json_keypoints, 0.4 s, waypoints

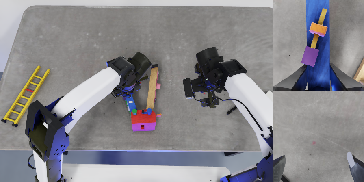R 350 -230 134, 26 -10 -96, 96 15 25, 78. L 353 63 110, 27 7 -96, 34 -94 3, 26. Camera 13 15 839, 41 1 -91, 2 -100 0
{"right": {"points": [319.0, -218.5, 249.1, 303.3, -237.6, 121.8, 397.7, -223.2, 146.1]}, "left": {"points": [321.0, 54.9, 225.0, 360.7, 41.7, 110.2, 345.0, 84.8, 109.0]}}

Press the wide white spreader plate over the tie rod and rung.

{"right": {"points": [345.2, -272.3, 247.9, 322.7, -268.6, 118.3, 421.2, -303.5, 145.2]}, "left": {"points": [320.3, 69.8, 225.3, 356.4, 75.4, 110.6, 348.2, 93.9, 110.7]}}
